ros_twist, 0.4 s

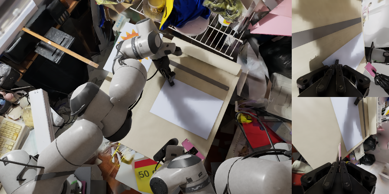R 117 -185 83, 38 -46 -80, 51 -62 60, 3. L 471 -132 15, -55 -39 -74, -59 -44 67, 0. Camera 3 14 1207, 32 -1 -95, -3 -100 0

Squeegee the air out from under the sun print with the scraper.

right_twist: {linear: {x: -0.002, y: -0.001, z: 0.000}, angular: {x: 0.00, y: 0.00, z: 0.00}}
right_gripper: {position: 0.000}
left_twist: {linear: {x: 0.000, y: 0.000, z: 0.000}, angular: {x: 0.00, y: 0.00, z: 0.00}}
left_gripper: {position: 0.000}
